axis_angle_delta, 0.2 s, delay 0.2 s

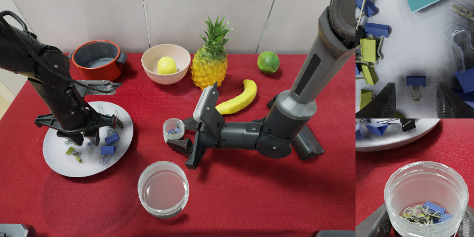R 266 -8 26, 30 85 -44, 94 -34 -1, 51. L 239 202 39, -3 1 -100, 0 -100 -1, 32. Camera -2 -22 458, 59 2 -81, 2 -100 -1

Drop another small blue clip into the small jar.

right position: 0.0 0.0 0.0; rotation: -0.14 -0.92 0.38 0.1; gripper: 4.7
left position: -0.2 0.1 -1.6; rotation: -0.03 -0.91 -0.40 0.3; gripper: 3.1
